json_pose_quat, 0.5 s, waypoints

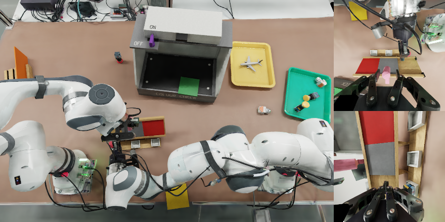R 109 279 106, 86 20 -47, -47 -2 -88, 0. L 140 211 216, -1 -1 -100, -8 100 -1, 52. Camera -88 16 1042, 35 1 -94, 0 -100 -1
{"right": {"position": [0.109, 0.279, 0.106], "rotation": [0.418, -0.646, 0.562, -0.302], "gripper": 0.000}, "left": {"position": [0.140, 0.211, 0.216], "rotation": [0.007, 0.038, -0.999, 0.003], "gripper": 0.052}}

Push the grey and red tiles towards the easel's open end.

{"right": {"rotation": [0.418, -0.647, 0.562, -0.302]}, "left": {"position": [0.147, 0.208, 0.209], "rotation": [0.001, 0.042, -0.999, 0.001]}}
